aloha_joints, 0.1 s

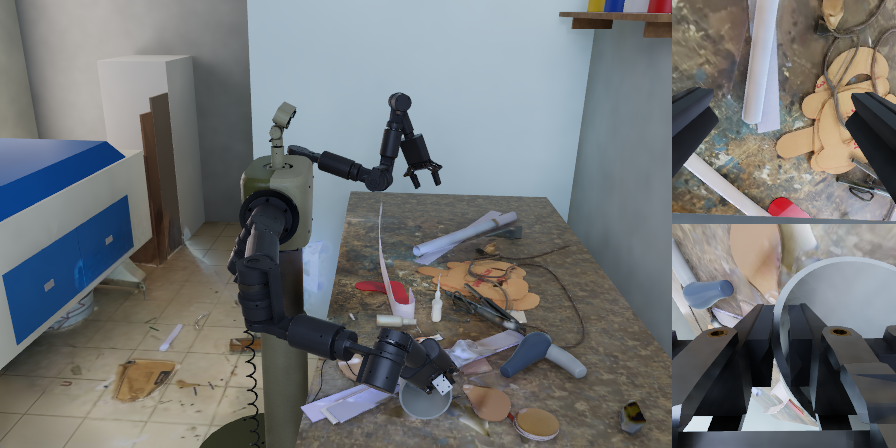R joints -27 8 31 -55 131 88 35, 511 -601 113, 38 63 -68, -76 -22 -62, 8. L joints -166 -109 84 -97 30 147 -41, 553 409 263, 38 0 -92, 76 -57 31, 78. Torso joints 243. Base. Camera 337 -1722 887, -6 94 -34, 100 6 0
[-2.894, -1.900, 1.473, -1.686, 0.525, 2.565, -0.718, 1.00, -0.475, 0.144, 0.540, -0.960, 2.295, 1.542, 0.618, 0.11, 0.243, 0.000, 0.000, 0.000]

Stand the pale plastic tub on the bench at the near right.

[-2.894, -1.900, 1.473, -1.686, 0.525, 2.565, -0.718, 1.00, -0.450, 0.143, 0.553, -0.960, 2.272, 1.567, 0.640, 0.02, 0.243, 0.000, 0.000, 0.000]
